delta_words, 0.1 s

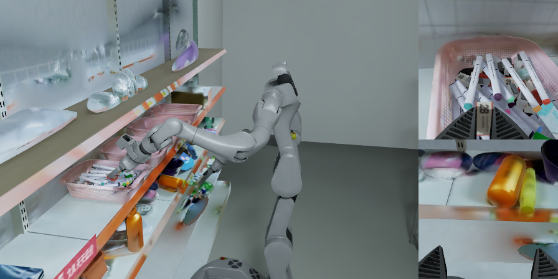R -43 1033 2108, -64 76 12, 19 0 98, 119. L -414 688 1445, -68 64 36, 41 -8 91, 20. Base. Camera 803, 0 34 94, 100 0 0

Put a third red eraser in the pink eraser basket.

R right 0 tipaway 0 L right 21 up 11 away 11 tipnear 3 cw 1 tipleft 1 close 13 B500500500
